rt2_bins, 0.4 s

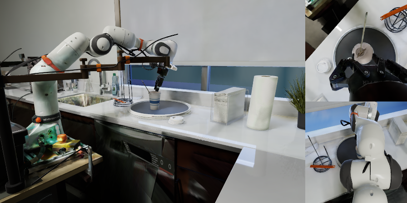R 656 -193 158, -25 24 -94, 69 73 0, 68. Camera -407 -1067 395, 74 63 -23, 65 -76 -2

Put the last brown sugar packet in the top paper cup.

0 133 123 178 105 102 129 50
